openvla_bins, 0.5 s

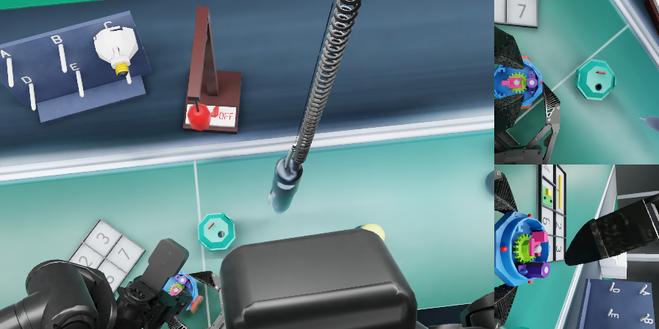R -146 257 1145, -80 -44 40, 56 -80 23, 79. L -139 231 1063, 19 0 98, 83 54 -16, 33. Camera 1217, 0 -29 -96

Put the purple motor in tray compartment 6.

128 128 128 128 128 128 179 130 129 136 128 128 128 85
